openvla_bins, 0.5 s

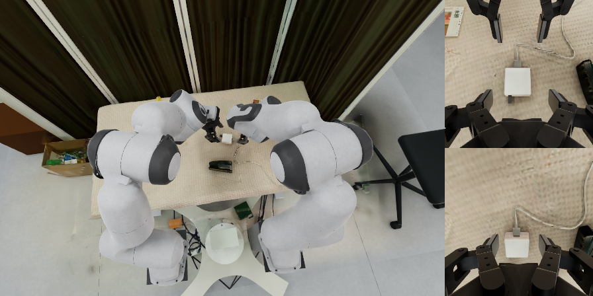R 89 -62 1142, -33 33 89, -14 91 -39, 55. L -13 -73 1149, 53 41 75, -14 91 -40, 75. Camera 1104, -1 -39 -92

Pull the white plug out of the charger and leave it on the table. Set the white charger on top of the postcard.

128 128 128 128 128 128 161 130 128 131 129 128 128 225
